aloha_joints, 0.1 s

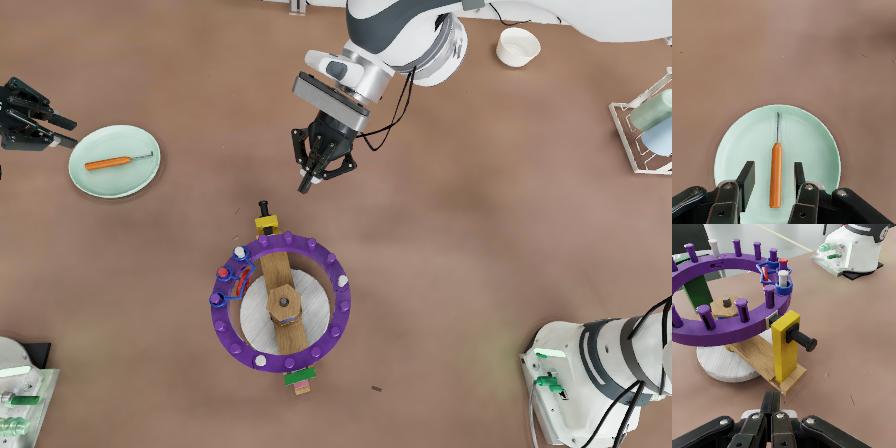R joints 15 30 31 -109 38 119 -125, 302 -7 154, -61 43 -66, 57 82 1, 3. L joints -9 -5 8 -154 -62 143 126, 421 434 125, 14 -55 -82, -96 -27 2, 38. Camera -3 7 706, 38 -11 -92, -4 -99 10
[-0.162, -0.082, 0.138, -2.686, -1.075, 2.492, 2.199, 0.42, 0.270, 0.517, 0.537, -1.903, 0.661, 2.079, -2.179, 0.03]

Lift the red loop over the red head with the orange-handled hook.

[-0.158, -0.067, 0.149, -2.672, -1.083, 2.472, 2.217, 0.43, 0.270, 0.517, 0.537, -1.903, 0.661, 2.079, -2.179, 0.03]
